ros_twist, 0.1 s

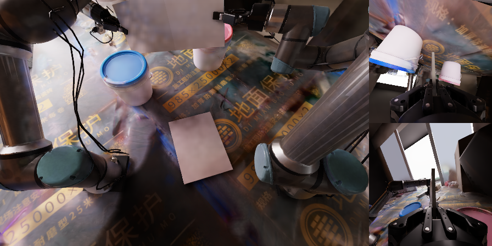R 520 -65 336, 37 92 -13, 87 -39 -28, 11. L 650 347 200, -43 -87 -26, 89 -36 -28, 11. Camera -64 32 651, 43 3 -90, 2 -100 -2

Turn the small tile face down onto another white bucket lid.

right_twist: {linear: {x: 0.037, y: -0.044, z: 0.000}, angular: {x: 0.06, y: 0.35, z: -0.08}}
right_gripper: {position: 0.000}
left_twist: {linear: {x: -0.001, y: -0.038, z: -0.019}, angular: {x: 0.06, y: 0.35, z: 0.00}}
left_gripper: {position: 0.000}
